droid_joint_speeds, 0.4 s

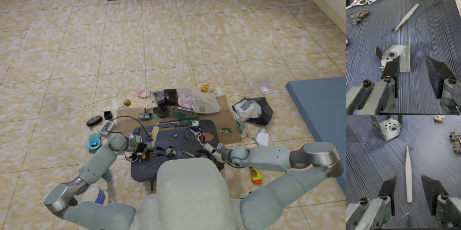R joints 41 25 -118 116 69 3 -1, 404 -127 54, 40 64 -66, 84 -54 0, 31. L joints 22 -33 27 -95 -31 10 58, 424 75 79, 0 -79 -62, -100 2 -2, 32. Camera -86 37 1217, 56 -3 -83, -9 -100 -3

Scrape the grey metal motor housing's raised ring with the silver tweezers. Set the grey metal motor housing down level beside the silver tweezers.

[0.03, -0.12, 0.06, 0.05, -0.05, -0.10, -0.07, 0.68, -0.01, 0.06, -0.03, -0.01, -0.03, -0.01, 0.04, 0.68]
